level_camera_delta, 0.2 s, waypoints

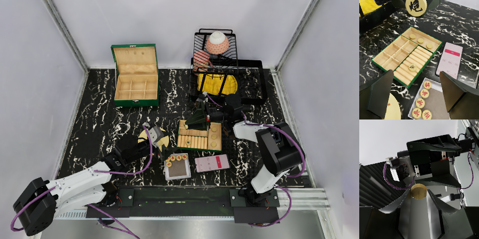R 23 718 399, -99 0 -12, 3 97 -23, 25. L -45 780 357, 86 12 49, 49 -3 -87, 72. Camera 950, -1 86 51, 100 1 0

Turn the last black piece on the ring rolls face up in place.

R499499497500501501490 L530429514505500457501
